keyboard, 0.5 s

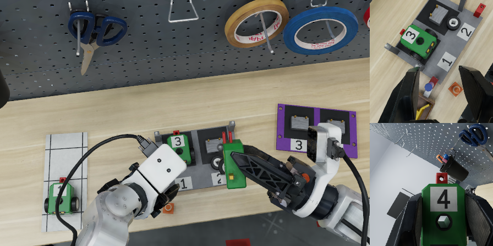R 67 500 142, -87 -20 45, 5 87 49, 40. L -33 687 156, 40 78 48, 69 9 -72, 41. Camera 787, 0 94 35, 100 0 0

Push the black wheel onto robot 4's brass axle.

R> d6 r6 w1 e1 l3 x11 L> d58 f24 w22 q10 l5
